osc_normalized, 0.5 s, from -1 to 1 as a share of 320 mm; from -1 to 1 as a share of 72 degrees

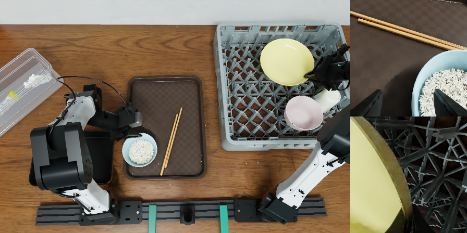R 436 -423 142, 35 39 -85, -51 -69 -52, 5. L 270 165 76, -6 -75 -65, -99 -3 12, 42. Camera 9 46 907, 35 -1 -94, -1 -100 0

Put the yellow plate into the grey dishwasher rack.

[0.000, 0.001, -0.023, 0.008, 0.012, 0.000, 1.00, -0.010, 0.000, -0.035, -0.005, 0.036, -0.001, 0.13]
